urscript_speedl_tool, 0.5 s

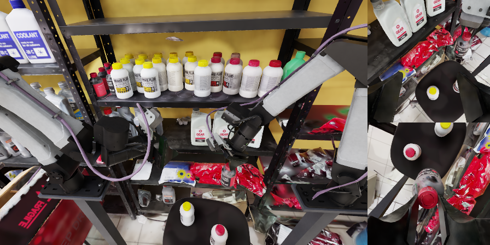R 155 525 426, -48 86 -14, -28 0 96, 28. L -70 389 403, 76 24 61, 62 4 -78, 81. Camera 375, -2 59 80, 100 4 0

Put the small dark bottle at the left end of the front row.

speedl(in_tool([0.103, 0.014, -0.073, 0.12, 0.01, -0.21]), a=5) # right
rq_move(255) # right
speedl(in_tool([-0.042, 0.071, 0.025, -0.10, 0.06, 0.02]), a=5) # left
rq_move(19) # left
